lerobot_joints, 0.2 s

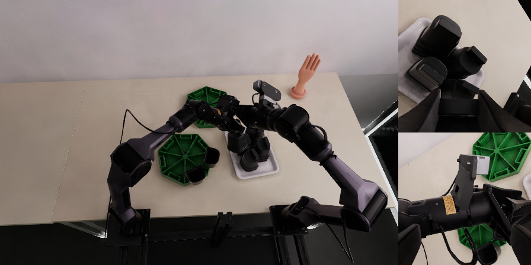R joints 44 74 -85 -2 63 58, 243 -77 393, 56 44 -70, -7 -82 -57, 89. L joints -47 108 -94 -31 48 7, 298 -102 231, 12 -68 -72, -64 -61 46, 39. Camera -178 41 1010, 50 0 -86, -1 -100 -1
{"right_j1.pos": 44.3, "right_j2.pos": 74.0, "right_j3.pos": -84.6, "right_j4.pos": -2.5, "right_j5.pos": 62.9, "right_j6.pos": 58.1, "right_grip.pos": 90, "left_j1.pos": -47.0, "left_j2.pos": 108.1, "left_j3.pos": -94.1, "left_j4.pos": -30.8, "left_j5.pos": 47.5, "left_j6.pos": 7.3, "left_grip.pos": 39}

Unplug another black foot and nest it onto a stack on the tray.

{"right_j1.pos": 46.7, "right_j2.pos": 71.3, "right_j3.pos": -86.6, "right_j4.pos": -8.2, "right_j5.pos": 61.1, "right_j6.pos": 67.8, "right_grip.pos": 90, "left_j1.pos": -53.9, "left_j2.pos": 110.0, "left_j3.pos": -96.5, "left_j4.pos": -19.3, "left_j5.pos": 42.6, "left_j6.pos": 6.4, "left_grip.pos": 27}
